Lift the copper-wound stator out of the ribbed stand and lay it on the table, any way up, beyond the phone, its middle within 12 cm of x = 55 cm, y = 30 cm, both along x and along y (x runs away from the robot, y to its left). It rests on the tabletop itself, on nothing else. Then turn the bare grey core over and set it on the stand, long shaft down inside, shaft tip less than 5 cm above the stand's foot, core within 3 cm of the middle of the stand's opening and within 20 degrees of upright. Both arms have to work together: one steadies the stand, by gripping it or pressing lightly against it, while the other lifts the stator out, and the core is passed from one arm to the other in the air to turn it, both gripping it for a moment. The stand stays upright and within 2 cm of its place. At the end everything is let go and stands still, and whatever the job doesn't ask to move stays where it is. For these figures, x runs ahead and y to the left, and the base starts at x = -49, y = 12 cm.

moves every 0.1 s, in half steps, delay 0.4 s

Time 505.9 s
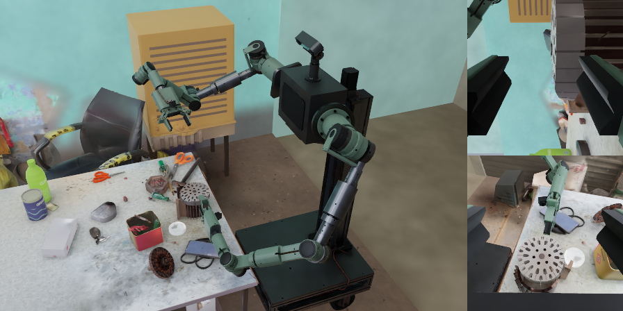C533 R450732649546550427415499447074e455746737 L470795609466500594500600500048e569768513 E500539

L490506526
L492506527
L490506526
L493506519
L496506516
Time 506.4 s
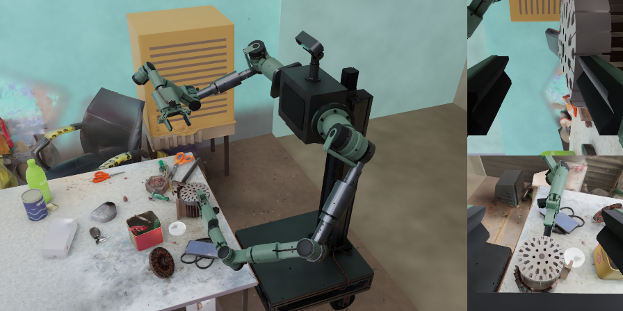C533 R450732649546550427415499447074e455746737 L467793614466500594499600500048e567768515 E500539

L495506513
L497506508
L499506502
L504502489
L508498479
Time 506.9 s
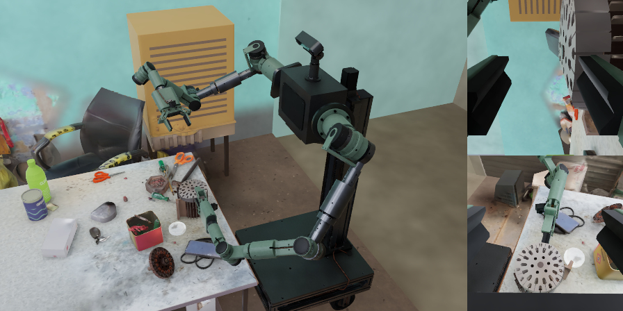C533 R450732649546550427415499447074e455746737 L465793619466500594499600500048e565769518 E500539

L509498476
L509498476
L517474453500500500527
L526448429500500500527
L526438422498500499520
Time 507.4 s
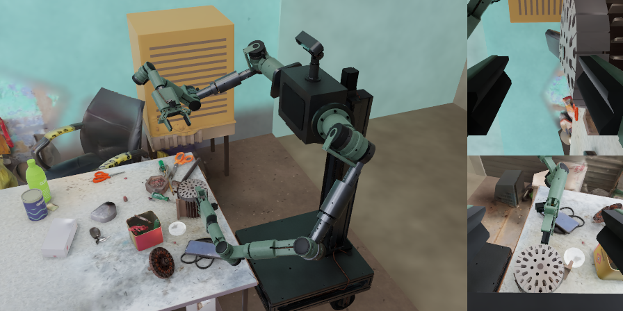C533 R450732649546550427415499447074e455746737 L466792618466500594499600500048e566768516 E500539

L525436426498500499505
L515468459
L503500491
L500508500
L498506499
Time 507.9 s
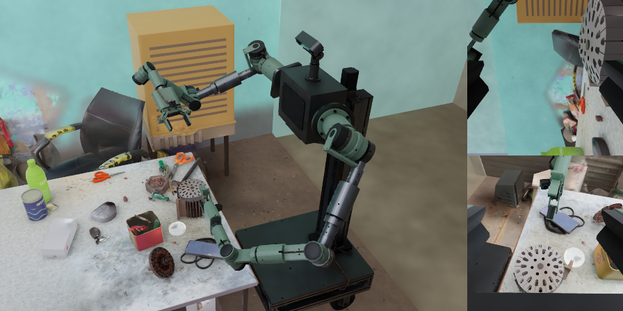C533 R450732649546550427415499447074e455746737 L472779603467500594499600500075e572761505 E500539

L500506500
L500506500
L500504500
hold
hold
hold
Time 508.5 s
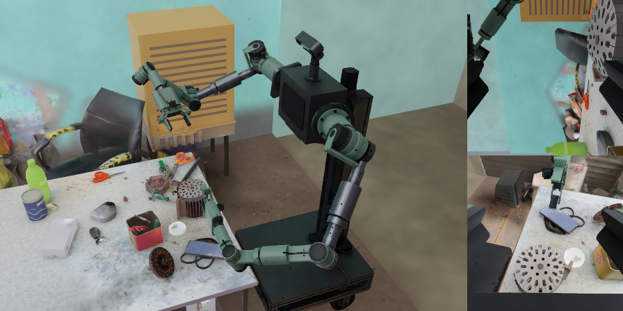C533 R450732649546550427415499447074e455746737 L473776599466499594499600500075e575758501 E500539

hold
hold
hold
hold
hold
